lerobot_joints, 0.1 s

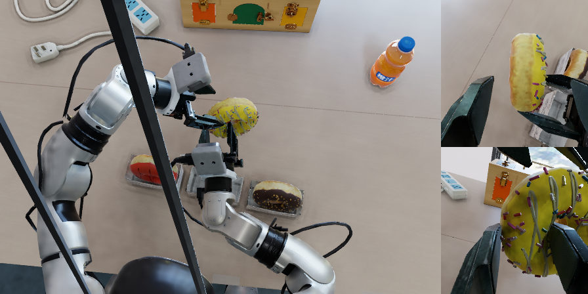R joints -52 -25 60 -13 43 19 -59, 359 27 145, 96 26 -3, 26 -94 23, 38. L joints -91 47 -46 28 -51 60 -55, 374 38 200, 25 -75 -62, -86 -46 21, 66. Camera 94 -48 917, 28 7 -96, 25 -97 0
{"right_j1.pos": -52.2, "right_j2.pos": -24.6, "right_j3.pos": 60.0, "right_j4.pos": -12.8, "right_j5.pos": 42.9, "right_j6.pos": 19.3, "right_j7.pos": -58.6, "right_grip.pos": 47, "left_j1.pos": -90.9, "left_j2.pos": 47.3, "left_j3.pos": -46.1, "left_j4.pos": 27.9, "left_j5.pos": -51.2, "left_j6.pos": 59.7, "left_j7.pos": -54.9, "left_grip.pos": 81}

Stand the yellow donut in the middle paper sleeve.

{"right_j1.pos": -52.1, "right_j2.pos": -24.6, "right_j3.pos": 60.0, "right_j4.pos": -12.8, "right_j5.pos": 42.8, "right_j6.pos": 19.3, "right_j7.pos": -58.5, "right_grip.pos": 0, "left_j1.pos": -89.5, "left_j2.pos": 42.4, "left_j3.pos": -45.5, "left_j4.pos": 30.7, "left_j5.pos": -51.2, "left_j6.pos": 57.6, "left_j7.pos": -50.8, "left_grip.pos": 82}
